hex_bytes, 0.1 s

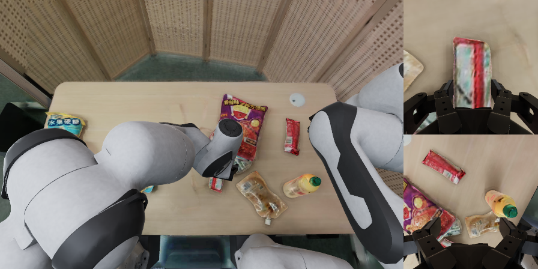R 348 615 211, 0 100 0, 36 0 -93, 85. L 66 886 180, -4 98 -19, -98 0 21, 53. Camera 924, 0 93 36, 100 0 0

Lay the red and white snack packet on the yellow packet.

800800800800800800005800800800800800800A65
